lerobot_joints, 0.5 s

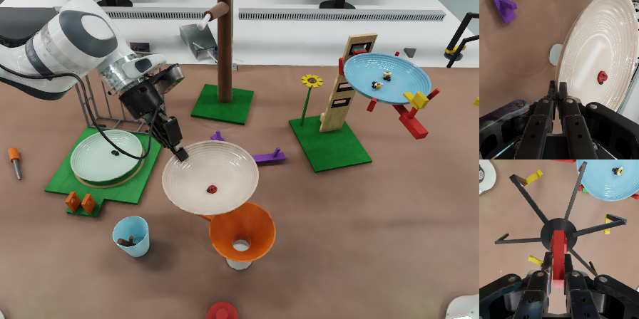R joints -7 -22 1 -94 1 72 -114, 397 -559 582, 0 0 -100, 94 34 0, 11. L joints -22 7 -14 -127 -51 117 40, 321 110 207, -47 -54 -70, -49 -50 71, 3. Camera -134 6 728, 65 -4 -76, -2 -100 3
{"right_j1.pos": -7.2, "right_j2.pos": -21.8, "right_j3.pos": 0.7, "right_j4.pos": -94.2, "right_j5.pos": 1.1, "right_j6.pos": 72.5, "right_j7.pos": -113.9, "right_grip.pos": 12, "left_j1.pos": -22.1, "left_j2.pos": 6.6, "left_j3.pos": -13.6, "left_j4.pos": -127.4, "left_j5.pos": -50.7, "left_j6.pos": 117.2, "left_j7.pos": 40.0, "left_grip.pos": 3}

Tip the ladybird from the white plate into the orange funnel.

{"right_j1.pos": -7.2, "right_j2.pos": -21.8, "right_j3.pos": 0.7, "right_j4.pos": -94.2, "right_j5.pos": 1.1, "right_j6.pos": 72.5, "right_j7.pos": -113.9, "right_grip.pos": 0, "left_j1.pos": -21.5, "left_j2.pos": 6.4, "left_j3.pos": -13.5, "left_j4.pos": -127.4, "left_j5.pos": -47.8, "left_j6.pos": 115.1, "left_j7.pos": 38.9, "left_grip.pos": 0}
